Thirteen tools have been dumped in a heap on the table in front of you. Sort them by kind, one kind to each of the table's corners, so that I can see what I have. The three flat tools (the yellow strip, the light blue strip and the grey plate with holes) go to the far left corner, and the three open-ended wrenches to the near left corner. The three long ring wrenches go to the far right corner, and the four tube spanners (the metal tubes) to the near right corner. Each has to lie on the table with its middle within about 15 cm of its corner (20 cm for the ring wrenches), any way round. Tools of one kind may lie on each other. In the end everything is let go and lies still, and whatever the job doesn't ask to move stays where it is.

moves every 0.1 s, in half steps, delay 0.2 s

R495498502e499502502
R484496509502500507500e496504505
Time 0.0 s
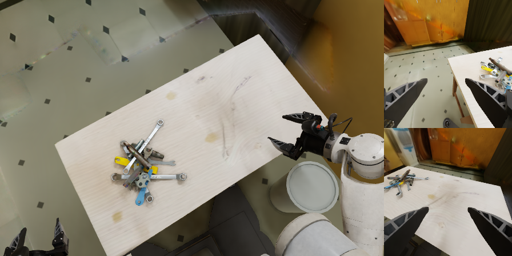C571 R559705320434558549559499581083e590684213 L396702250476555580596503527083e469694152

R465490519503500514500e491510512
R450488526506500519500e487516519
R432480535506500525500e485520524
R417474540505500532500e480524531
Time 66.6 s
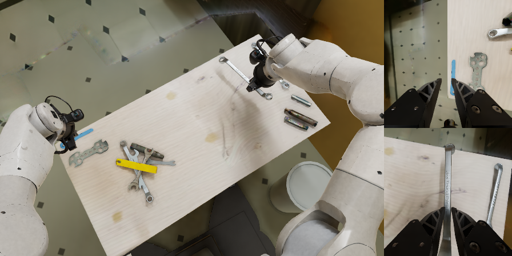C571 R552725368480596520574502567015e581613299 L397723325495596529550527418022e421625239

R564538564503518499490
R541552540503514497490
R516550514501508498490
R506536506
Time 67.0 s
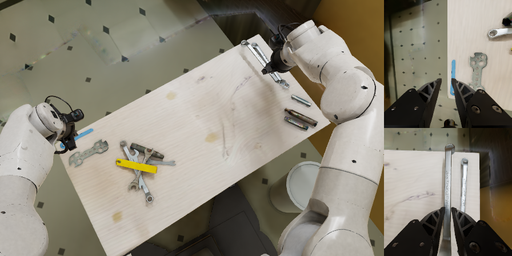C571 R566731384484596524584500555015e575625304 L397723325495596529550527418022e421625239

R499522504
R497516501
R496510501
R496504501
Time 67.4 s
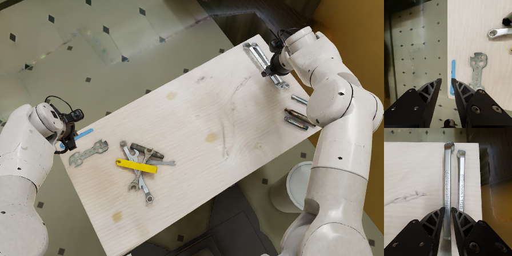C571 R568738385485596525585499553016e572632305 L397723325495596529550527418022e421625239

R496500501
R496498501
R496498501
R496498501
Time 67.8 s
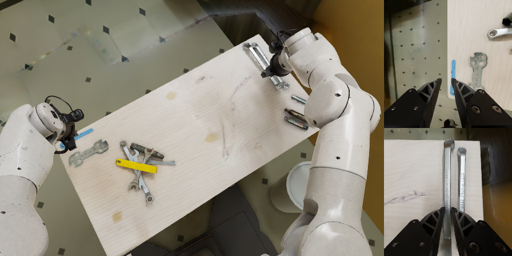C571 R568739385485596525585499553015e571633305 L397723325495596529550527418022e421625239

R496498501
R496498501
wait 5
R500500500500500500514 L519500490497504501500
R500498500500500500509 L539502480495510502500
R500498500500500500506 L568502465490522503500
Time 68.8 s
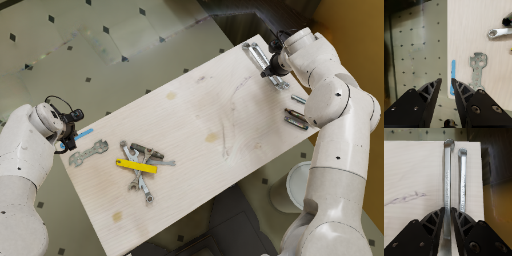C571 R568739385485596525585500553015e571633305 L397723325495596529550527418022e421625239

R503498499 L587502453487530506500
R503484499 L610502444483538505513
R504470499 L622504440481544506513
R504454501 L623504438482546504508
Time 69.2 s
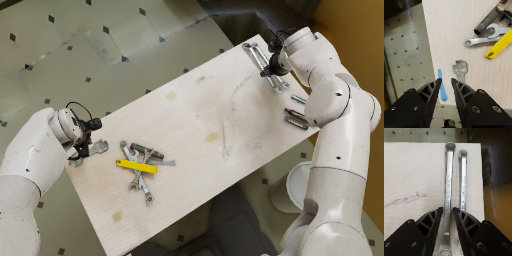C571 R567738385485596525585500553024e571632305 L413724318497597522534522409024e422617238

R504444499 L623504438482546504500
R502450501 L620502439482546502500
R502462501 L624502441483544500500
R504476499 L599506451485534499500
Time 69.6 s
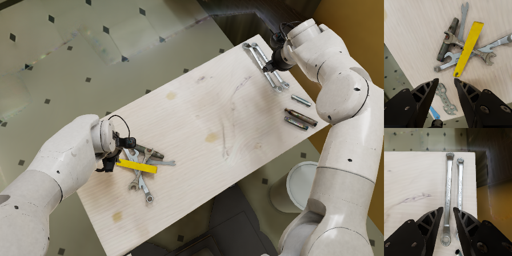C571 R567730385485596525585500553024e574626304 L435724307498599511507511401034e427609240

R504482499 L580512461490528498500
R505492498 L542522479494518500500
R504498499 L521530490496510499500
R505502498 L503528497
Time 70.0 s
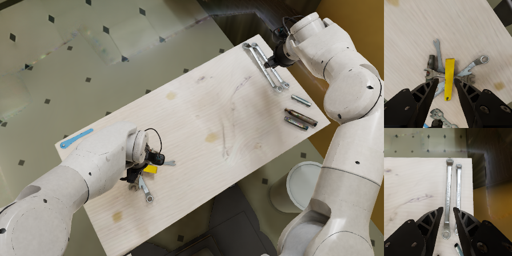C571 R567724385485596525585500553024e576622303 L457727297500600501479501402034e436606244

R505502498 L498520499
R505502498 L497510501
R506502500 L497504501
R504500499
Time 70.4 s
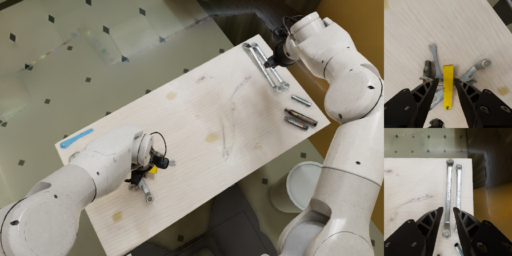C571 R567724385485596525585500553024e576621303 L459731296501600499477499403034e437609246

hold
hold
hold
hold
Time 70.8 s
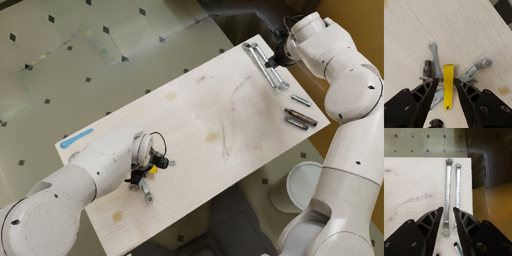C571 R568724385485596525585500553024e576621303 L459731296501600499477500403034e437610246

L503502497
L504506495
L504516495
L501524496
L500520500
L497514501
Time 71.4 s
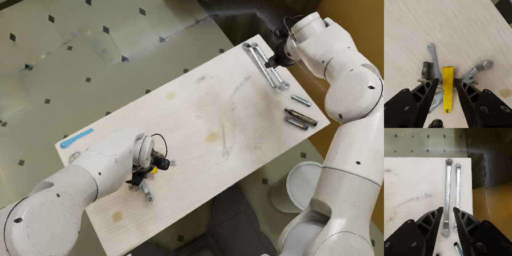C571 R568724385485596525585500553024e576621303 L459734295501600499476500403034e437611246

L499508502
L500508500
L500504500
hold
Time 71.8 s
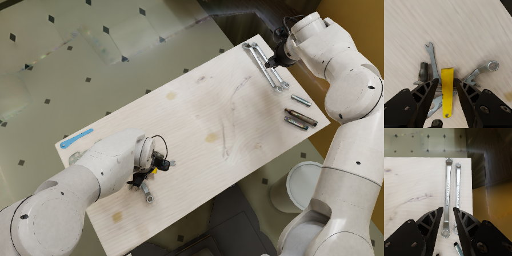C571 R568724385485596525585500553024e576621303 L459736295501600499476500403034e437613247

L497500501500500500465
L497500501500500500466
L500500500500500500478
L500500500500500500478
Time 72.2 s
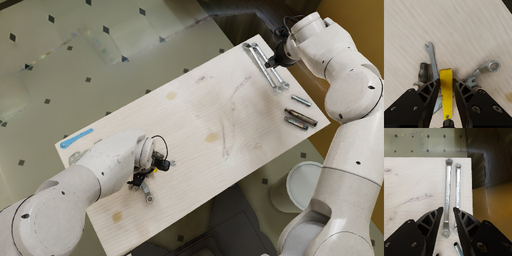C571 R568724385485596525585500553024e576621303 L459737296501600499476500403022e437613247

L500500500500500500478
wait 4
L500480500
L500462500
L480442514503488503490
L462434522505478508490
L429456542508468514490
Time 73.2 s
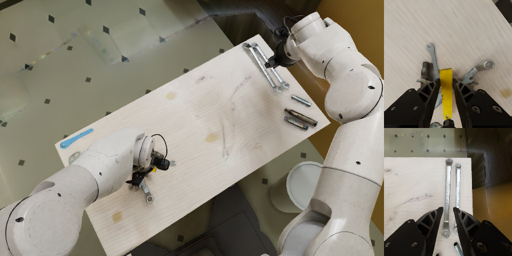C571 R568724385485596525585500553024e576621303 L459732296500600499478499403022e437610246

L409486556510460514490
L392502563512454515490
L392506563513454516490
L392506563516454514490
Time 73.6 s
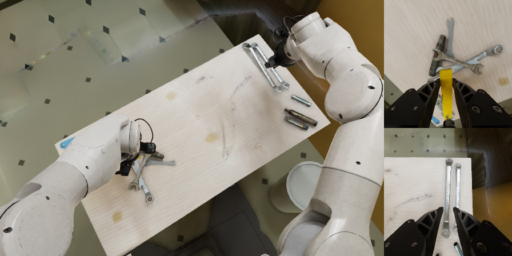C571 R568724385485596525585500553024e576621303 L444725305490599504502504400022e436608245

L394506564517454512490
L399516561517458512490
L404526559517460512490
L438540541514470507490
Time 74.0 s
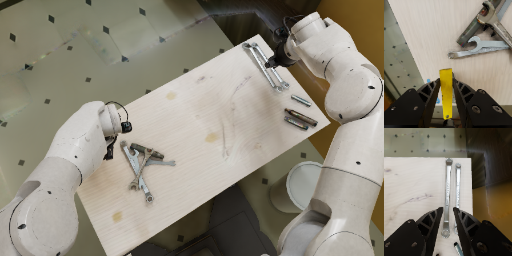C571 R568724385485596525585500553024e576621303 L422727317478597509533517407022e435618247

L463546525511480506490
L485542512505488504490
L496532505504494501490
L499520504
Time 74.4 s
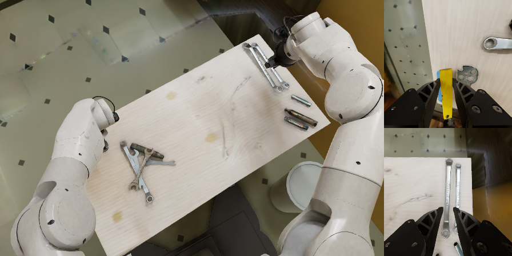C571 R568724385485596525585500553024e576621303 L410736324470595512549526417022e437632249

L500516500
L501508503
hold
hold
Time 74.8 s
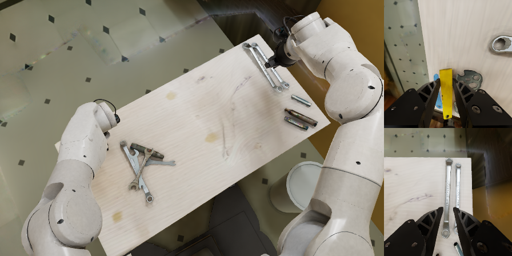C571 R568724385485596525585500553024e576621303 L410740324470594513550527418022e438637249

hold
hold
L502498501500500500514
L500498500500500500509
L500496500500500500507
